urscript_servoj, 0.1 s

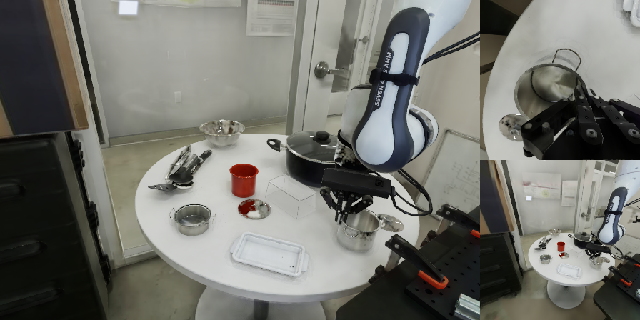R joints 1 31 -3 -153 -7 184 61, 375 2 55, -1 0 -100, 82 57 0, 5. Camera 38 552 519, 74 -50 -45, -56 -83 2
servoj([0.0239, 0.5375, -0.0475, -2.6711, -0.1196, 3.2095, 1.0717])
rq_move(242)

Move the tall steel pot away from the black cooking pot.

servoj([0.0267, 0.5375, -0.0494, -2.6711, -0.1196, 3.2101, 1.0717])
rq_move(255)
